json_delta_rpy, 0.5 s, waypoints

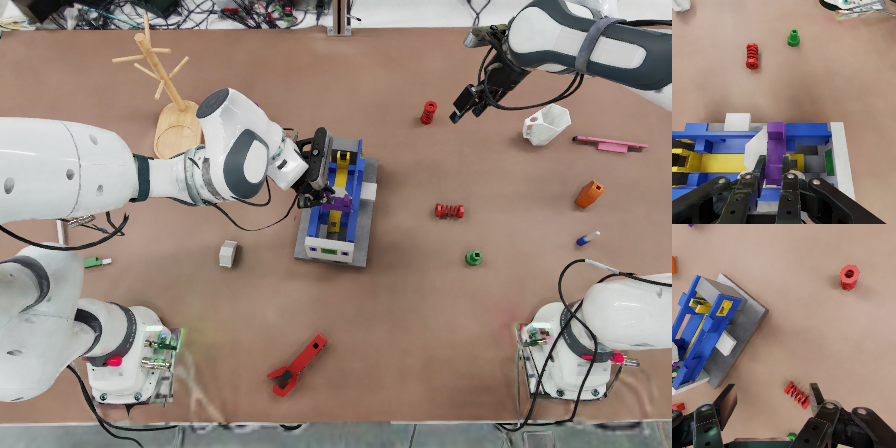R 451 -273 272, -12 33 -94, 47 -81 -34, 70. L 286 42 206, -9 -53 -85, -99 15 0, 17. Camera -86 22 1039, 34 0 -94, -1 -100 0

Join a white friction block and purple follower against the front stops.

{"left": {"position": {"x": -0.3, "y": 1.3, "z": -8.1}, "rotation": {"roll": -8.2, "pitch": 2.2, "yaw": 0.4}, "grip": 0.00}}
